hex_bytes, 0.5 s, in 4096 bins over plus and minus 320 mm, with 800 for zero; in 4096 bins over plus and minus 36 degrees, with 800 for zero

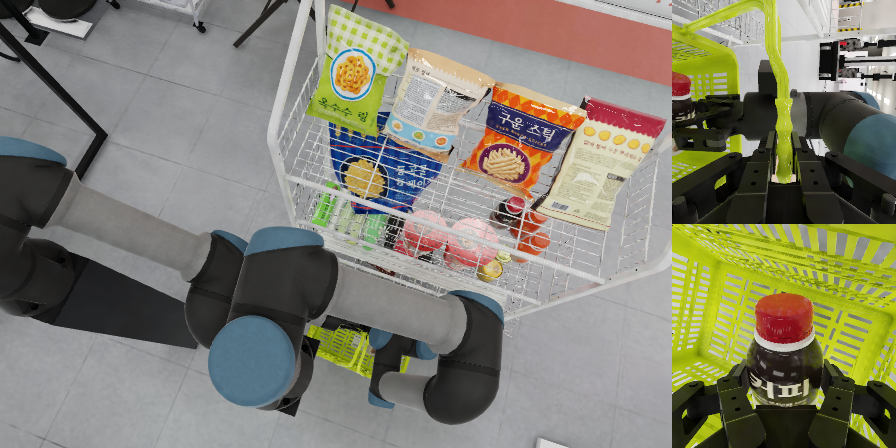R 143 1507 110, -41 90 14, 91 42 -4, 58. L 102 1315 122, 90 36 -25, 35 -93 -10, 12. Camera 1710, 0 94 33, 100 0 0

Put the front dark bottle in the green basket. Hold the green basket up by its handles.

7EF848850800800800C8A800800800800800800FFF
